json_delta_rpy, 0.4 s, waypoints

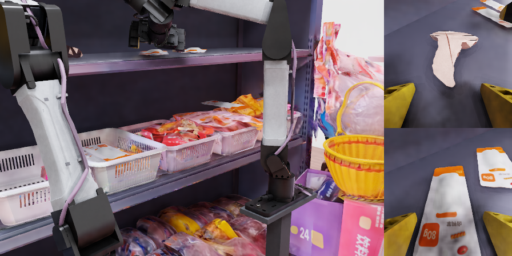R 373 -164 376, 76 -49 -43, -58 -81 -10, 93. L 446 160 361, 38 -79 -47, -89 -46 5, 94. Camera -482 489 412, 71 -66 -25, -68 -73 0

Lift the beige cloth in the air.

{"right": {"position": {"x": -101.3, "y": -33.3, "z": 8.1}, "rotation": {"roll": -5.3, "pitch": 1.2, "yaw": -1.4}, "grip": 1.00}, "left": {"position": {"x": 20.2, "y": -44.0, "z": -3.3}, "rotation": {"roll": 0.3, "pitch": -2.1, "yaw": -0.2}}}
